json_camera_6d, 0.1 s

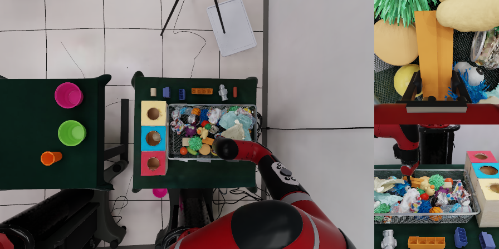R 165 109 971, -2 2 100, 33 -94 2, 35. Camera 1036, 2 -1 -100
{"arm": {"position": [0.165, 0.109, 0.971], "rotation": [-0.944, -0.330, -0.016, 0.330, -0.944, 0.025], "gripper": 0.035}}

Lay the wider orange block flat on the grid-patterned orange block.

{"arm": {"position": [0.165, 0.103, 0.920], "rotation": [-0.952, -0.305, -0.015, 0.305, -0.952, 0.007], "gripper": 0.000}}
